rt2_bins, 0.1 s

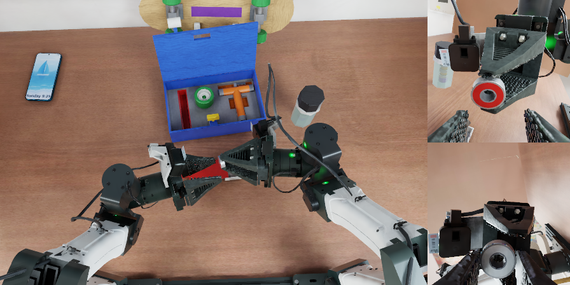R 253 -7 202, 10 99 -9, -24 -6 -97, 25. L 237 26 192, 26 -97 -2, -92 -25 28, 44. Camera 23 20 891, 37 0 -93, -3 -100 -1

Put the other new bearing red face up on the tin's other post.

0 128 128 128 128 128 128 255 128 126 128 127 128 128 132
